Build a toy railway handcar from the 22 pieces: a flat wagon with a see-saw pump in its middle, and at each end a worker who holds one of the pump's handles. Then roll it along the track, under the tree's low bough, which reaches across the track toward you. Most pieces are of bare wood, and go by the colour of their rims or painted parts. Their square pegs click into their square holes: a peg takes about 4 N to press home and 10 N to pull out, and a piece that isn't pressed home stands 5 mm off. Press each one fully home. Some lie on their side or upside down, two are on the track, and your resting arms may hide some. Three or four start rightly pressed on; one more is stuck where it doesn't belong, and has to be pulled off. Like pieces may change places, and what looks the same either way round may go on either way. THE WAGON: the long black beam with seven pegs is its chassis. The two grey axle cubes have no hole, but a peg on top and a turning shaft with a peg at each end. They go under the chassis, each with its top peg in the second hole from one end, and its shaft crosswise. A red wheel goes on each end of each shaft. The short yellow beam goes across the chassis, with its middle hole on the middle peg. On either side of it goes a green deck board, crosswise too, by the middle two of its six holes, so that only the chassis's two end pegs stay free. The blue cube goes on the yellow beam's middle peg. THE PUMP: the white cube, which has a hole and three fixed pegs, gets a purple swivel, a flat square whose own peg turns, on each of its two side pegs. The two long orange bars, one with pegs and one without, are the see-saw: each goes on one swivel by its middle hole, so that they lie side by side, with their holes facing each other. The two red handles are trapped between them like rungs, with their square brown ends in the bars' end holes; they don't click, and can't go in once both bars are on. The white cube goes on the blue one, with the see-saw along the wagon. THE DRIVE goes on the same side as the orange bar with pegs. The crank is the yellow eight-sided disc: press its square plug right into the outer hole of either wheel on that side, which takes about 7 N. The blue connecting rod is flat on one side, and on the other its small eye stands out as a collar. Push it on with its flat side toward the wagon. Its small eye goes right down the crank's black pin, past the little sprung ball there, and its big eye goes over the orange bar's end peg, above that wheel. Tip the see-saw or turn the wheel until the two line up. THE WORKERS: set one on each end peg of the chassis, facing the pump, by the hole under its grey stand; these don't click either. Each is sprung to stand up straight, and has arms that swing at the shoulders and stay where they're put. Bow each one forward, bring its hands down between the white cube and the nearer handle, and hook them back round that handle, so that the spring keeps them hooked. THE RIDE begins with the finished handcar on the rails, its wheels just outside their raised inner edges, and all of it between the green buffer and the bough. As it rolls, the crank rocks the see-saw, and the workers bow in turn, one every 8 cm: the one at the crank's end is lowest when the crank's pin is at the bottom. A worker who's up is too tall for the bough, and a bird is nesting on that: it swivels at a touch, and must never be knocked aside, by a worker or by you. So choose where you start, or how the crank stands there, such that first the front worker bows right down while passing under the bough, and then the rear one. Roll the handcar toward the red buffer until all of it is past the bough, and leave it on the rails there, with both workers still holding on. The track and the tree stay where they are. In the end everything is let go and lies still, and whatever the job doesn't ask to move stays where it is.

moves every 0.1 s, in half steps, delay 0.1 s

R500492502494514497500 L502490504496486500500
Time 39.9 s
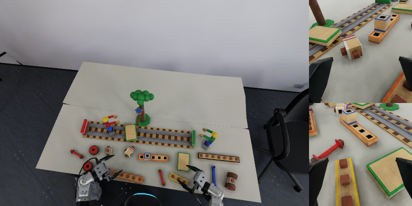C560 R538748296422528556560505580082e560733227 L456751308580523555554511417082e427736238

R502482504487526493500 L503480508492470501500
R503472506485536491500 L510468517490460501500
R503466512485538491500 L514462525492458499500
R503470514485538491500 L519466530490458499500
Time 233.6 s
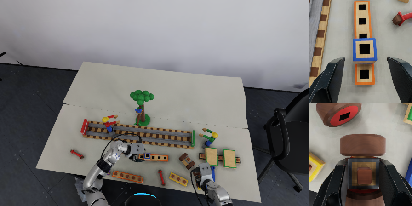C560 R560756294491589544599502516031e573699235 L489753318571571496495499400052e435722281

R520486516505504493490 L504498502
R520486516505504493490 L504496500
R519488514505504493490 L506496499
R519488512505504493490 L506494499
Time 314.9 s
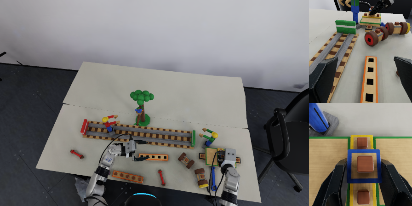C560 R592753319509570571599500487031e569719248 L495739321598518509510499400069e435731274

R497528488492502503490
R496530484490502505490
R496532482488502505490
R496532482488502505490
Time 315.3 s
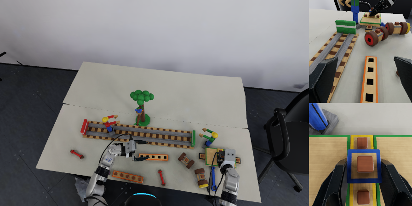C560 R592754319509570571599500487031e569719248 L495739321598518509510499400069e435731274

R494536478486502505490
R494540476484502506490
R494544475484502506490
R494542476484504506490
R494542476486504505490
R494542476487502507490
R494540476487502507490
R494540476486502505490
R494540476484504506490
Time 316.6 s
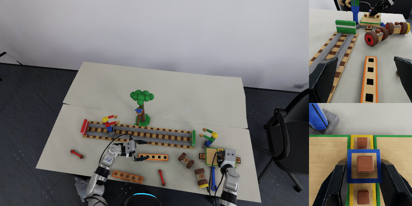C560 R592754319509570571599500488031e569719248 L495739321598518509510499400069e436732274

R492540477486502505490
R494542476487504507490
R494542476487504507490
R494542476487504507490
R494540476486504505490
R494540476486502505490
R500500500500500500490
hold
R500506496
R500508496
R500492496 L528512499500492500500
R500478496 L556526499500484502500
R498478496 L550524495500486502500
R494454497 L552528495500488502500
R486430501 L558530498500488502500
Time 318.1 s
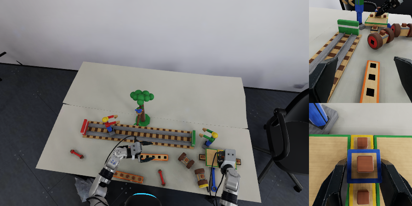C560 R591753318509572568599500487031e570718248 L502742321597518517517499402069e439734273

R488434499 L556528497500492502500
R469440495504494502490 L552530497500492504500
R455440490504490500490 L554532497500488504500
R451436489504490500490 L556530497500488502500
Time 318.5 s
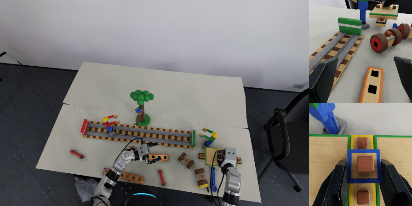C560 R588744317508572569599500489031e571715247 L511746321596518523524499403069e443737272

R439440490504486500490 L536520497500494502500
R434446484502484500490 L514516497
R428450481502482500490 L506508495
R426456479502478500490 L506502495
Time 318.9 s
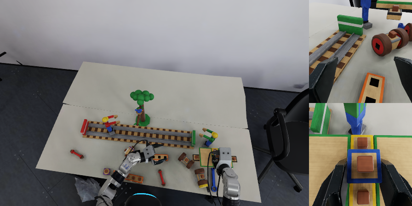C560 R578736315502572569600500497031e572714245 L516749321594518527528499404069e447739272

R422464479502474502490e505486491 L506502495
R422470479502472502490e505482489 L506502495
R417476478502468502490 L507502493
R412478480502466502490 L507502493
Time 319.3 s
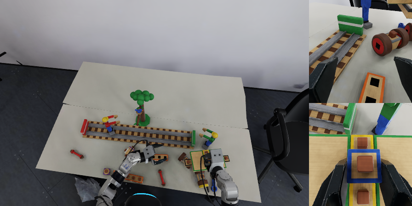C560 R565731311492572569599500512031e572713244 L516749321594519527528499404069e448739272

R430486479500470500490 L506500495
R428492479500468500490e505476485 L504500496
R425498477500464502490e506472481 L504500496
R438496486502470504490 L506500495
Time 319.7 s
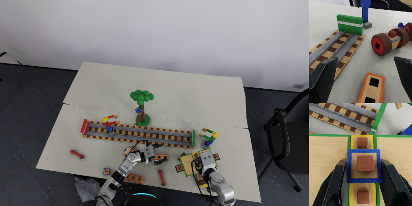C560 R553729308480572566595499530031e572711243 L516749321594519527528499404069e448739272

R437504488503468506490 L506500495
R440512486500466502490 L504500496
R457510488500474500490e501486494 L504500496
R463514492502476502490e501490494 L504500496
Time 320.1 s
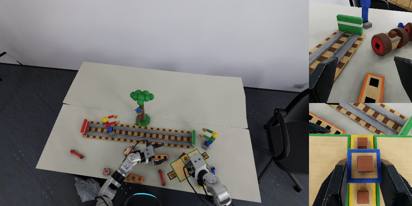C560 R542730305465572560587501549031e573709242 L516749321594519527528499404069e448739272

R467518493502476502490 L504500496
R461518494502472502490 L504500496
R474522497502478500490 L504500496
R482520498500482500490 L504500498
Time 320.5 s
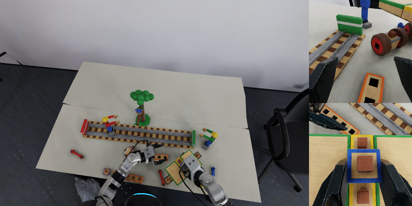C560 R535734303455572553578501563031e573709242 L517749321595519527527499404069e448739272

R490520499502488502490 L504500498
R492518499500490502490
R494514501502492502490
R492512501502490500490
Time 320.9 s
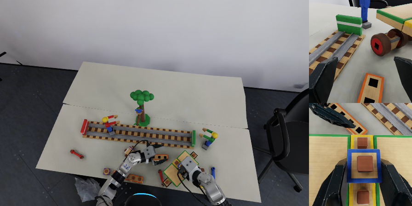C560 R533738302451572550573502569031e573710242 L517749321595519527527499404069e448739272

R494512503502492500490
R494512501500494502490
R498506502
hold
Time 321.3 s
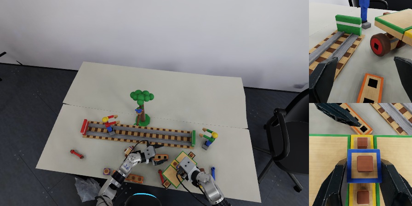C560 R532739302449572548570502572031e573710242 L517749321595519526527499404069e448739272

hold
hold
hold
hold
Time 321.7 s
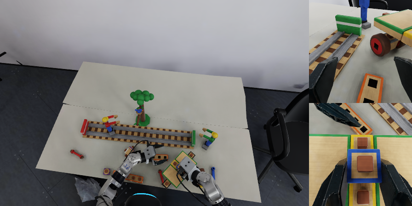C560 R532740302449572548570502572031e573710242 L517749321595519526527499404069e448739272

hold
hold
R500496504502498500490
R501494508504494500490
R501496508
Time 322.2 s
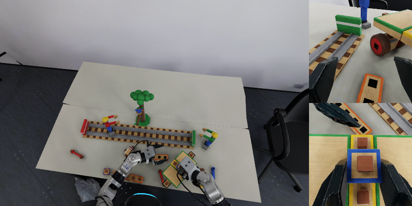C560 R532739303448571548569502572031e573710242 L517749321595519526527499404069e448739272

R500498504
hold
hold
hold
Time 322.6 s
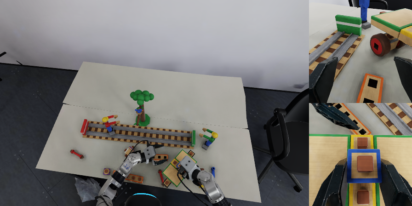C560 R532739303447570548568501573031e573710242 L517749321595519526527499404069e448739272

R502502500
R502504500
R502504500
R502504500
R500504500
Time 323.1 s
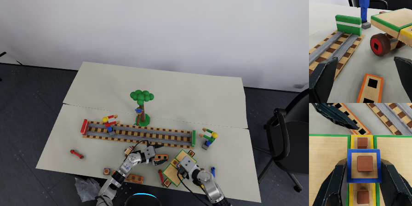C560 R532739303447570548568501573031e573710242 L517749321595519526527499404069e448739272

hold
hold
hold
hold
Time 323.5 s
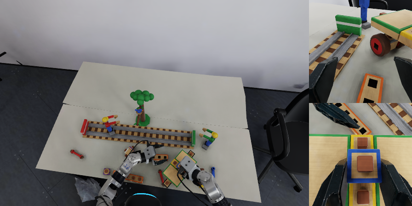C560 R532740303447571547568501574031e573710242 L517749321595519526527499404069e448739272

R502504502500502502490
R502506500
R500508500
R500508500
R498510500
